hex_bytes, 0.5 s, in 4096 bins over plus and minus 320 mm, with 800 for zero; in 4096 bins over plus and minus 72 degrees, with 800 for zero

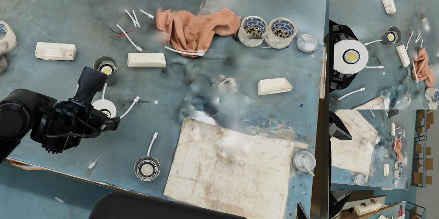R 361 658 51, -5 57 82, 100 0 6, 107. L -148 731 277, 23 86 46, 90 0 -44, 72. Camera 847, 2 93 37, 100 -2 0

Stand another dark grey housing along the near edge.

8008008008008008000005B564D73693D8015C3B68
